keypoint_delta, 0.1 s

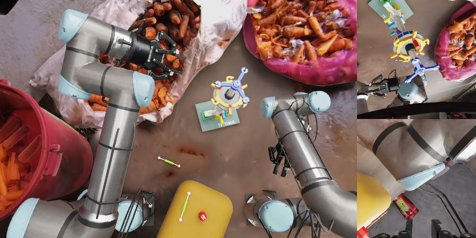R 391 990 30, -34 11 -93, 67 -67 -32, 27. L 3 682 332, 81 58 -2, 26 -33 90, 41. Camera 1265, 0 97 24, 100 0 0

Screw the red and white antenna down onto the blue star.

R431456464532532495564563500 L475497498507484503517481509
